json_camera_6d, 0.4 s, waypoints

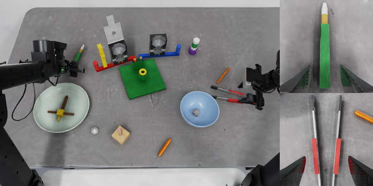R 376 3 761, -35 35 87, 25 -86 44, 60. L -276 -109 831, 15 -19 97, 97 21 -11, 38. Camera 713, 0 -46 -89
{"right": {"position": [0.376, 0.003, 0.761], "rotation": [-0.904, -0.371, -0.212, 0.250, -0.861, 0.444], "gripper": 0.060}, "left": {"position": [-0.276, -0.109, 0.831], "rotation": [0.183, -0.959, -0.215, 0.972, 0.208, -0.105], "gripper": 0.038}}

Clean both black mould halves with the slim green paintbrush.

{"right": {"position": [0.367, -0.017, 0.714], "rotation": [-0.884, -0.440, -0.156, 0.353, -0.849, 0.392], "gripper": 0.060}, "left": {"position": [-0.275, -0.109, 0.831], "rotation": [0.183, -0.959, -0.215, 0.972, 0.209, -0.106], "gripper": 0.038}}
